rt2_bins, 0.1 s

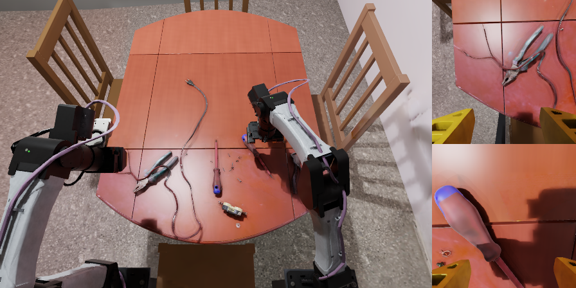R 447 -164 77, 12 -5 -99, 2 -100 5, 64. L 283 281 264, 40 0 -92, 0 -100 0, 52. Camera -8 -20 876, 48 3 -88, 1 -100 -3

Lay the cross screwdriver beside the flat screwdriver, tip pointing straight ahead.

0 131 134 128 127 127 128 77 128 128 128 128 128 128 111
